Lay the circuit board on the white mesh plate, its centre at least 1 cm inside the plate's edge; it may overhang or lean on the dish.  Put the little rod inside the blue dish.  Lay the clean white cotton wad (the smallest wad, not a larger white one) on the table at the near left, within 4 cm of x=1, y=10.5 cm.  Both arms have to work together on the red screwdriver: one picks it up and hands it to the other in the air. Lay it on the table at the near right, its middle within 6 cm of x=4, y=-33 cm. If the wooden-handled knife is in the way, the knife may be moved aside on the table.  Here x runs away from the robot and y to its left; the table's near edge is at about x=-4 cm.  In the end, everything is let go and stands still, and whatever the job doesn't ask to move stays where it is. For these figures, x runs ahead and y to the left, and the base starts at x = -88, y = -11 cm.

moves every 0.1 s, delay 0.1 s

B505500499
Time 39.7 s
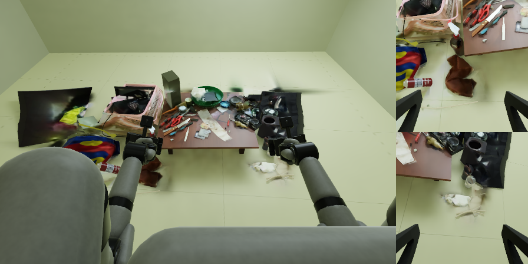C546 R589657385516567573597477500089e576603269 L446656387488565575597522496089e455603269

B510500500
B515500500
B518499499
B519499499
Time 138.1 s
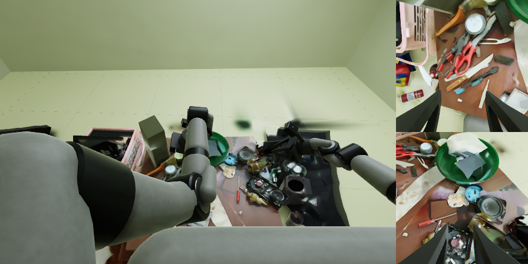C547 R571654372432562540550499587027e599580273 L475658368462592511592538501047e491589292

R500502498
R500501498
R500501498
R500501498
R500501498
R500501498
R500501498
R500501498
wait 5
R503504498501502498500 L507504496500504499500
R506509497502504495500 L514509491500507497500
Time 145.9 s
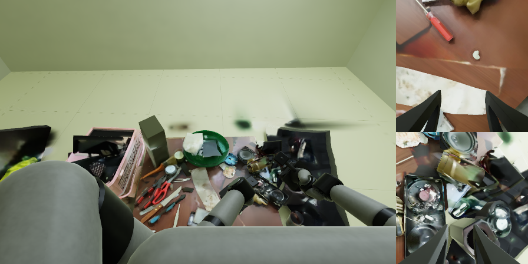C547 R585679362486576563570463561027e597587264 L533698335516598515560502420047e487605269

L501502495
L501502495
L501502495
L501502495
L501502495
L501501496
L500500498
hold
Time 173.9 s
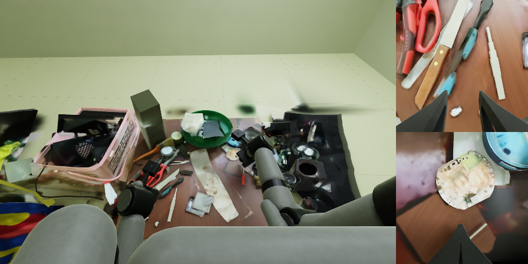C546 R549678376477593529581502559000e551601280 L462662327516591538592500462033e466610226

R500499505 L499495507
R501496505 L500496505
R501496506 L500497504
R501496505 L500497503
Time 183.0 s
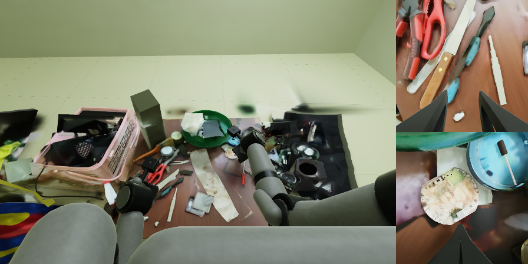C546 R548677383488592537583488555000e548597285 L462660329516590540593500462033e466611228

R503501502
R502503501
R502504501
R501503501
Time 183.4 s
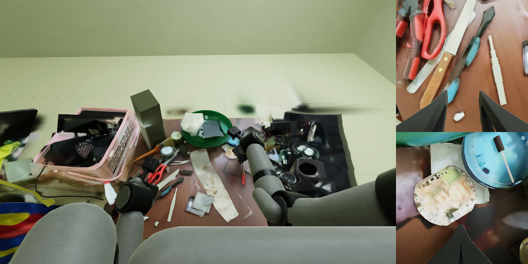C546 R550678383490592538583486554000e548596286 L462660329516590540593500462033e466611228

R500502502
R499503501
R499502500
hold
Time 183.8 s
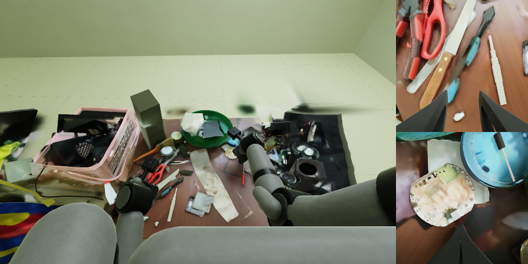C546 R550679384491592538583486554000e548596287 L462660329516590540593500462033e466611228

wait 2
R498501501
R497501502
R497501502
R498501502
R498501502
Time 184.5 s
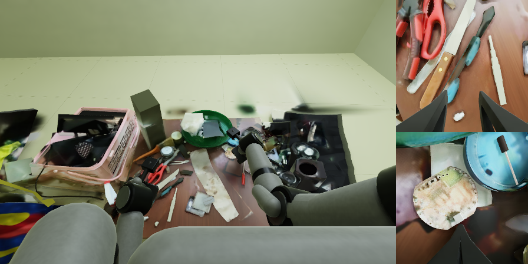C546 R549679384491592538583486554000e548595288 L462660329516590540593500462033e466611228

R498501502
R497500503
R497500503
R498500503
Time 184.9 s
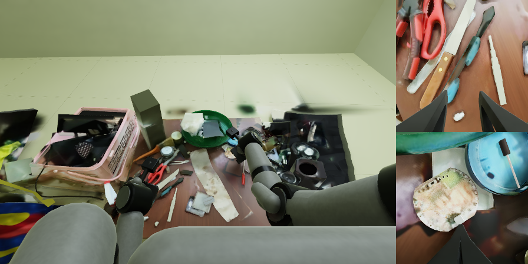C546 R548680384491592538583486554000e547594289 L462660329516590540593500462033e466611228

hold
hold
hold
hold
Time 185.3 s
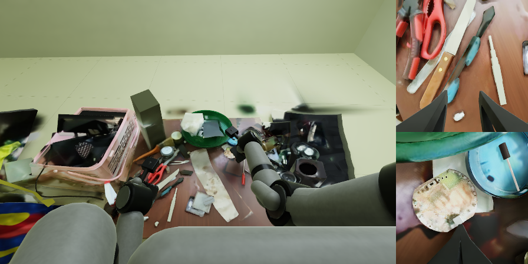C546 R548680385491592538583486554000e547593290 L462660329516590540593500462033e466611228

R501499499
R503497497
R504492493
R505492487
R505489483
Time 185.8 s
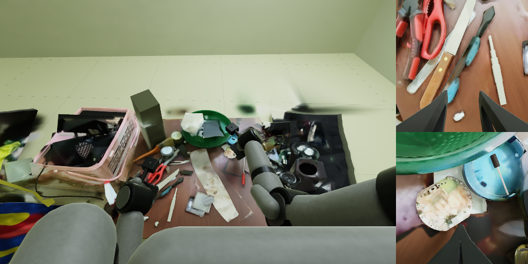C546 R547675386490591540583486554000e547595287 L462660329516590540593500462033e466611228

R502485481
R497488473496498499500
R493493465494496498500
R496501472494497499500
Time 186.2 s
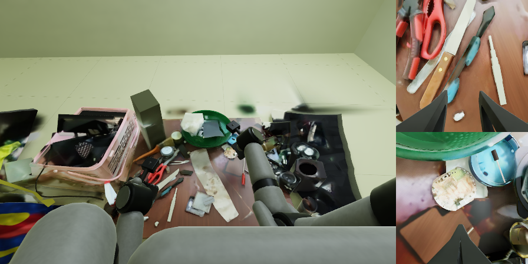C546 R546667379490592538582486556000e548602277 L462660329516590540593500462033e466611228

R496507471494496499500
R493506466493495499500
R489506466493495499500
R492507466493495499500
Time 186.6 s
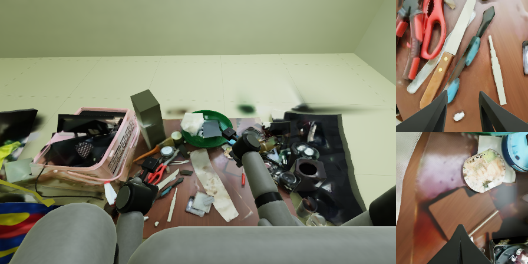C546 R542667368488594531577490562000e552606270 L462660329516590540593500462033e466611228

R491505464493495499500
R490505467494495499500
R491506466493495499500
R491505464493495499500
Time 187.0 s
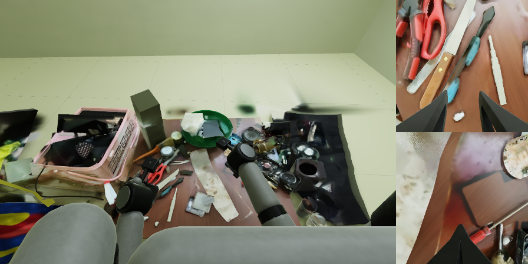C546 R537667358487596523573493568000e555608264 L462660329516590540593500462033e466611228

R491503468494495499500
R491505466493495499500
R490504464493494499500
R490503468494495499500
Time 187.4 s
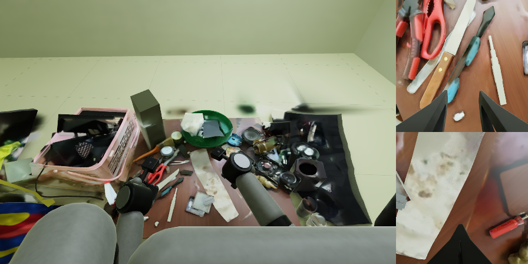C546 R532668344486598513566499575000e561609259 L462660329516590540593500462033e466611228

R494507472495497499500
R495509475495497499500
R493509476495497500500
R496506485497499500500
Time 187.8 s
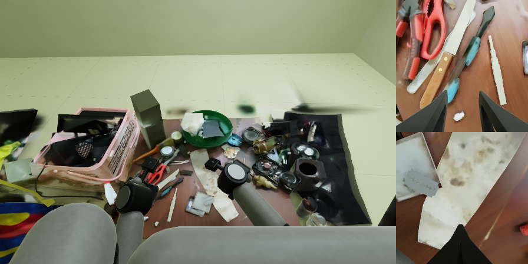C546 R528670334487599506561504579000e564609256 L462660329516590540593500462033e466611228

R500508490
R499511492
R498512491
R498508494
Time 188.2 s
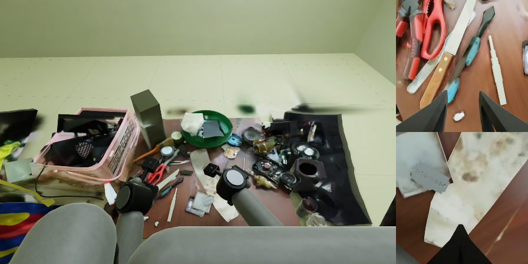C546 R528673331487599504561504579000e564610254 L462660329516590540593500462033e466611228

R498508495
R499509496
R498509494
R499509494
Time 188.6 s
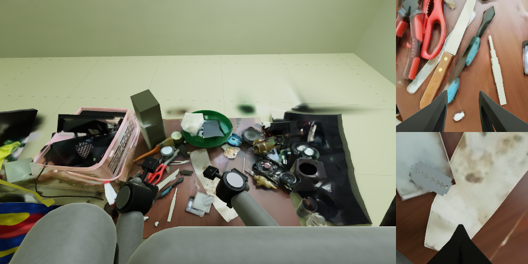C546 R527675330487599504561504579000e562610253 L462660329516590540593500462033e466611228

R499508495
R499506496
R499503497
R499503498
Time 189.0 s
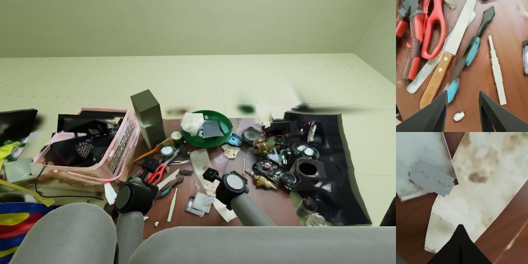C546 R527677329487599504561505579000e561610252 L462660329516590540593500462033e466611228

R499503497
R500502497
R500502497
R500502497
R499502497
R499502497
R500502498
R500502498
R500502498
R500502498
R500502498
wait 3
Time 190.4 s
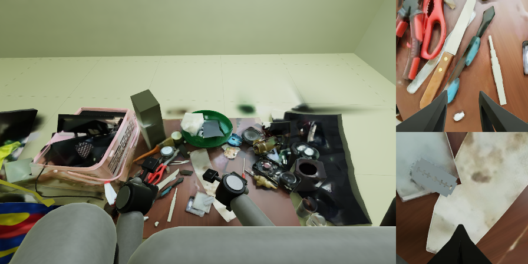C546 R527678328487599504561505579000e561610251 L462660329516590540593500462033e466611228

hold
R500503500
R500506500
R500506500
R499506500
R499505500
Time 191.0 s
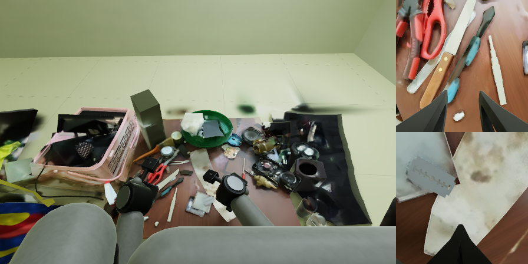C546 R527679328487599504561505579000e561611251 L462660329516590540593500462033e466611228

R500504500
R499504500
R499504501
R503503501500498500500
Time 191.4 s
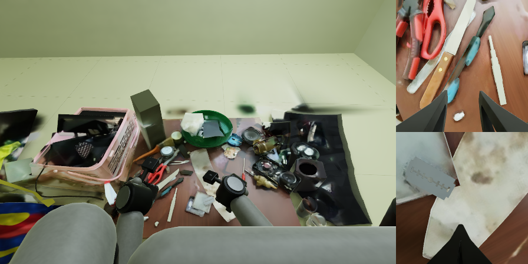C546 R527680328487599504561505579000e560611251 L462660329516590540593500462033e466611228

R507503500500497500500
R511502501499497499500
R513502501499497499500
R513502500499497499500
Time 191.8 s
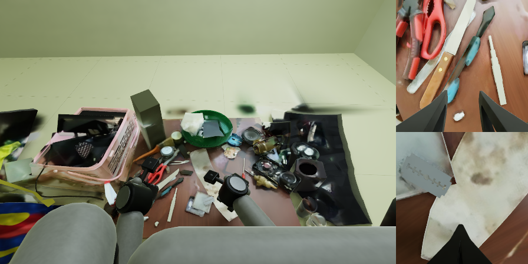C546 R529680329486599504558505581000e561611251 L462660329516590540593500462033e466611228

R513502500500497499500
R508502500
R508502500
R508502500499498500500
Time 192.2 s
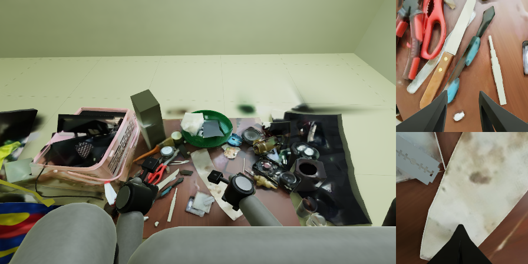C546 R532680330487599504556504583000e564610251 L462660329516590540593500462033e466611228

R509502499
R509502499499498500500
R509502499
R508502499499498499500
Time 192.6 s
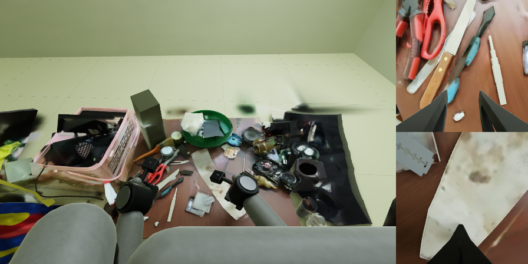C546 R535680330486599504554504584000e566610250 L462660329516590540593500462033e466611228

R505502499
R503502499
R502502498
R502502498
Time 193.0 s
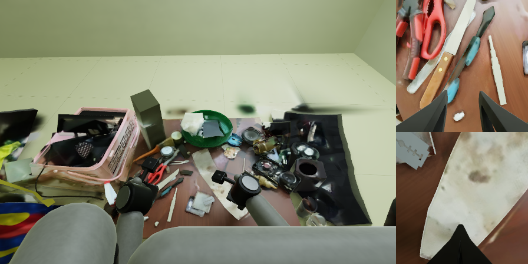C546 R536680330487599503553504585000e567610250 L462660329516590540593500462033e466611228

R502502498
R501502499
R501502499
R501502498
R501502498
R501502499
hold
R501502498
R501502498
R501502499
hold
R501498499
R500494499
R501490499499502500500
R501486502500504500500
R503479507501509500500
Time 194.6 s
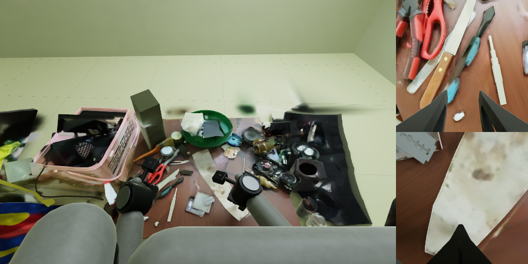C546 R536678329487599501554506584000e569610251 L462660329516590540593500462033e466611228

R503475508500513501500
R504480512500517501532
R505486516500519501532
R504493516500519502524
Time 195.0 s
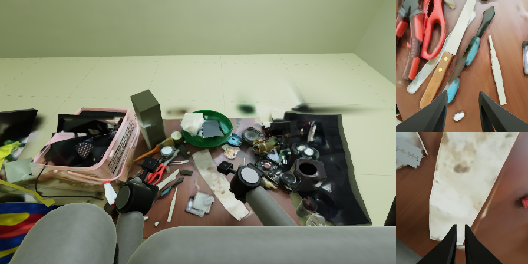C546 R538671331486599503569507572018e568609253 L462660329516590540593500462033e466611228

R506497516500520502505
R505499516500520501500
R505499517500520501500
R505498517500520501500
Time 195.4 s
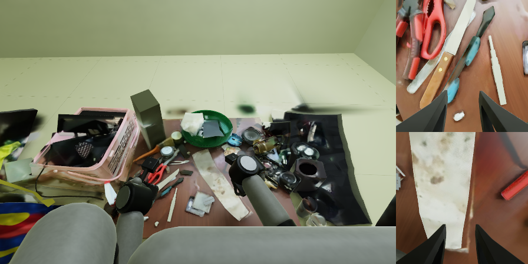C546 R541670337485599506586510550031e560609258 L462660329516590540593500462033e466611228

R505498517500520501500
R504499517500519502500
R501499511500512501500e475498508 Le500501499
R496499503500504501500e491499504 Le500501499
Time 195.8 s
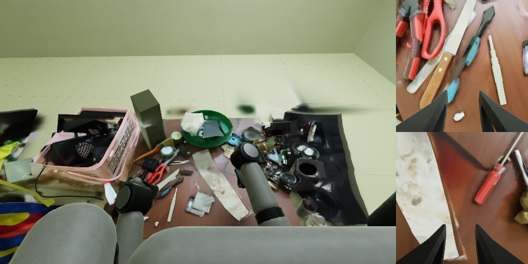C546 R545670343486599509596511526031e551609263 L462660329516590540593500462033e466611228

R498501505499508501500
R502502505499508501500e490498507 Le500501499
R503500509500512501500
R502499513500517502500
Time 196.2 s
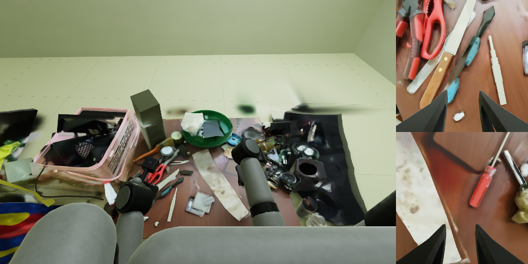C546 R546670344486599510598512516031e545607266 L462660329516590540593500462033e466611228

R503500515499520502500
R498501515499518503500
R498503514500515503500
R497502514501511502500e476480521
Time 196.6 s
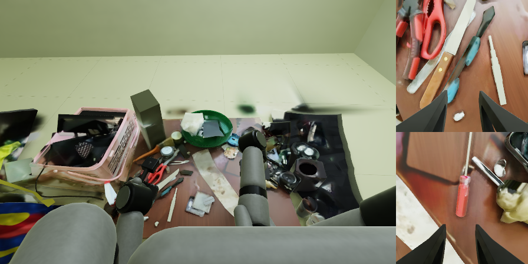C546 R550672348488599511599513489031e532602273 L462660329516590540593500462033e466611228

R496501513501507501500
R496502510501503501500
R498503507
R500505505e506502503
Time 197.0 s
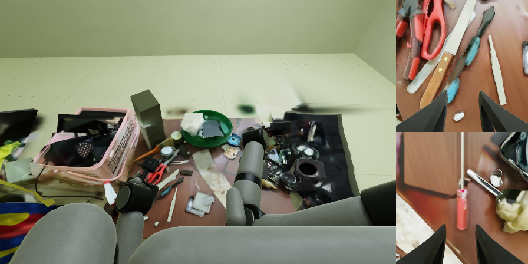C546 R549674351487598513597515481031e527596278 L462660329516590540593500462033e466611228

R500506504e508502503
R503505504
R503503502
R500500503
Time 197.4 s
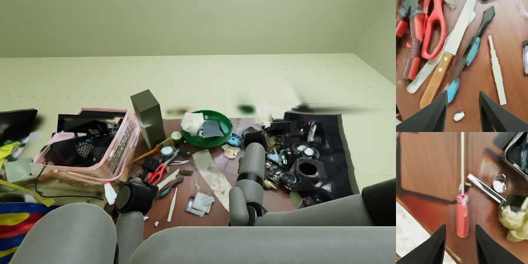C546 R549676352487598513597516481031e528596279 L462660329516590540593500462033e466611228

R500499503
R500499503
hold
hold
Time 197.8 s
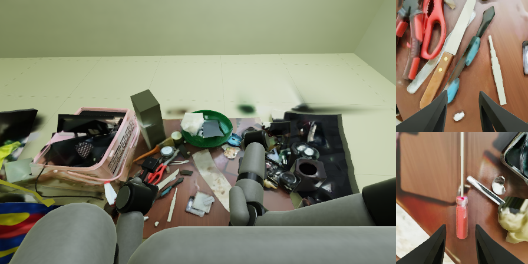C546 R549676353487598513597515481031e528596279 L462660329516590540593500462033e466611228

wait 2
R500504501499500498495
R500507501499500495495
R497504501499500497495
R496503502500499499500e505503500
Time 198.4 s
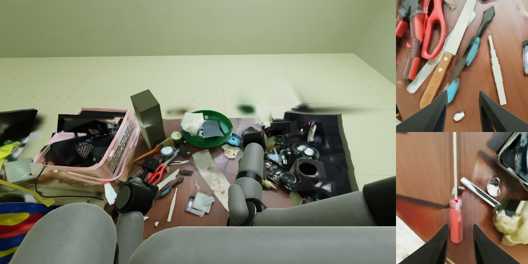C546 R551678353492599512598510481027e528595280 L462660329516590540593500462033e466611228

R499505501500499498500e507505499
R502506498499500497500
R501505498
R501504500
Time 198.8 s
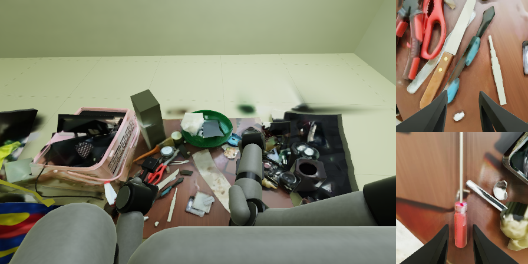C546 R550679353494599512598508481025e529596280 L462660329516590540593500462033e466611228

R499504502e508505500
R499502501e508505499
R502502498
R502501497
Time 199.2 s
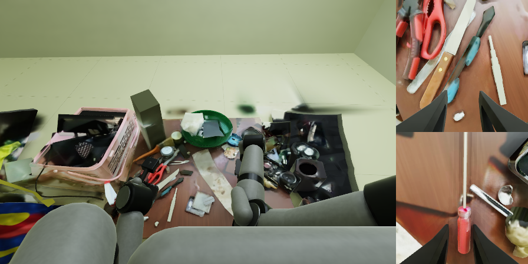C546 R549680354493599513598509481025e531596280 L462660329516590540593500462033e466611228

R502501498
R502501498
R502501498
R501501498
R502501498
R501501498
R501501498
R501501498
R501501498
R501501498
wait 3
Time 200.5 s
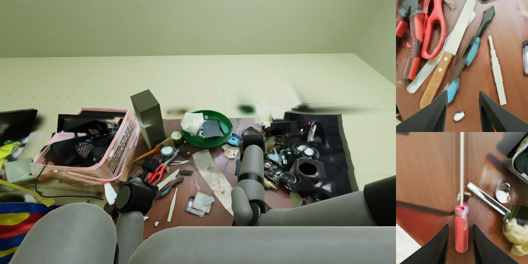C546 R549680354494599512598509481025e531596280 L462660329516590540593500462033e466611228

R500501500500500500492
R500501500500500500492
R500501500500500500487
R500501500500500500489
R500501500500500500491
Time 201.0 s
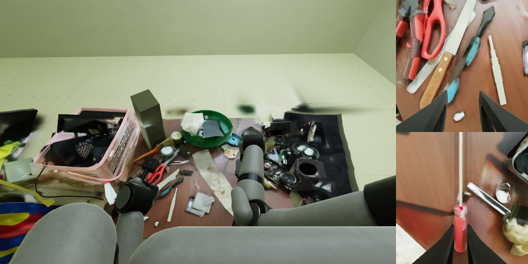C546 R549680354494599512598509481013e531596280 L462660329516590540593500462033e466611228

R500501500500500500495
R501501500500500500495
R500493500500500500495
R499485500
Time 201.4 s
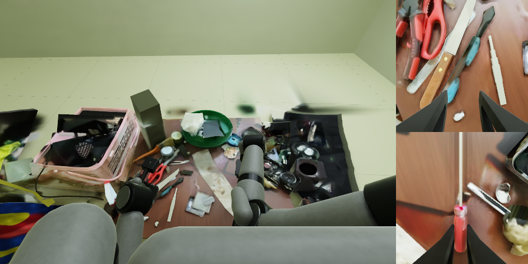C546 R549680353494599512598508481012e531596280 L462660329516590540593500462033e466611228

R497481501
R498483498
R499493497
hold
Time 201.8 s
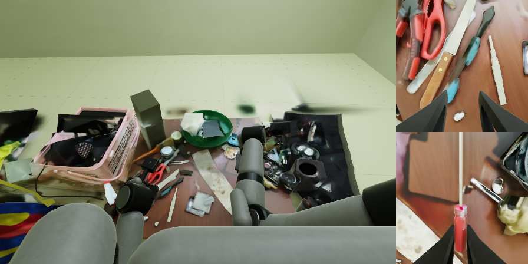C546 R548672354495599512598508482012e531598279 L462660329516590540593500462033e466611228

R499503499
R499503499
R500502499
R500502499
R499503499
R499503499
R498502499
R499502499
R499502499
R499502499
R499502499
R498501500500498503490 L501499508499499497500
R498499501499495506490 L502497515499499493500
R498496503500492509490 L503493527498498488500
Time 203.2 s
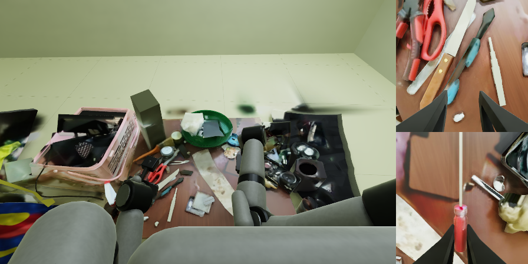C546 R548672353492599511598510483012e533599278 L462660331518590540593498463033e466611230

R498492507501489510490 L504491533497497485500
R500495504500493506490 L503492525498498490500
R502496503500493506490 L509491524498497490495
R495494503500490511490 L517493525496496485495
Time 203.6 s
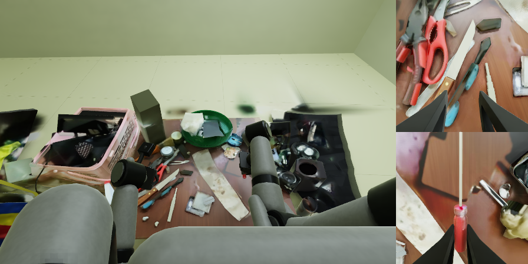C546 R547669355480598510598520495012e544601278 L463657341530588537592482466033e464611243

R500495503500492508490 L514493522498498488495
R500495504500493507490 L518489519499498489500
R490493503501492512490 L527492515497497486500e515500522
R493493503501493511490 L526493514497497487500e515500520
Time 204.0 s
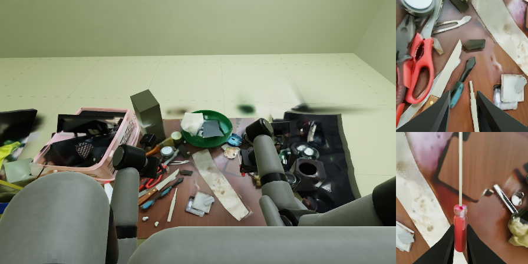C546 R545667356467594507594533506012e551601279 L470654349544583535589465471028e465611253

R493494502502495510490 L528491514498498489500
R486492502503496513490 L533492512497498488500
R484492501503496512490 L533493509498498488500
R483494499502499512490 L532491510498498488500
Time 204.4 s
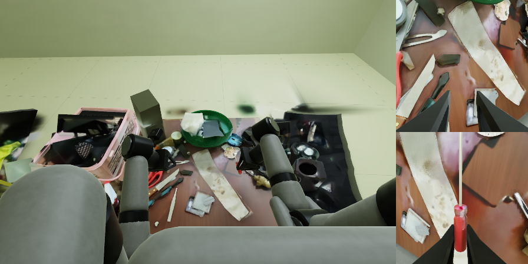C546 R542664357453588507588546513012e557602279 L480651354555577534584451475028e471610260

R479495498503501514490 L535492510497497487500
R480495498503501514490 L533492510498498488500
R477494497503502514490 L533491511498498488500
R474493498503504515490 L534492511497498488500
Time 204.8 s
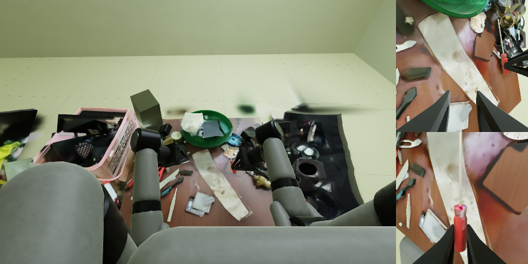C546 R536662356440579510580558514012e555603276 L492648357565568534576438480028e477609265

R476494498503504513490 L531493510498498490500
R475494496503504514490 L530497511498498491500
R475493498504504514490 L531502511498498492500
R480495498503503511490 L524502508499499494500
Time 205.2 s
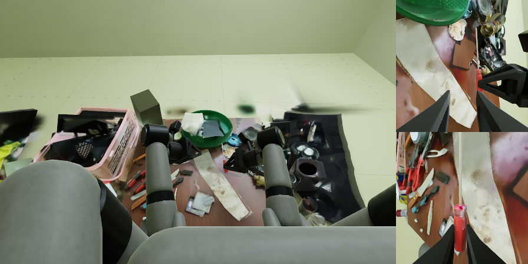C546 R527659355429568517570570512012e549605272 L505646361573560533567428484028e485607269

R485496499502502508490 L518504508
R490496500502502506490 L515510507
R491496500502502506490 L515509506499500499500
R493497500502501505490 L511507505
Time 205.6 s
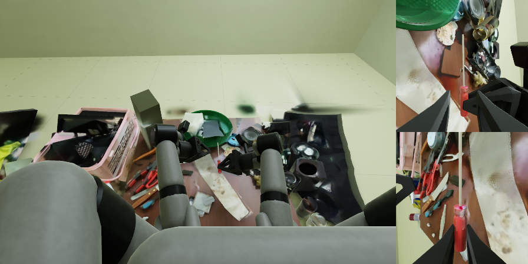C546 R522658354423561521564576511012e545606269 L513647364575557533564425485028e492605272

R496498501501500503490 L507507504
R498498501 L506506504
R498498501 L505506504
R498499501 L505507504e511496503
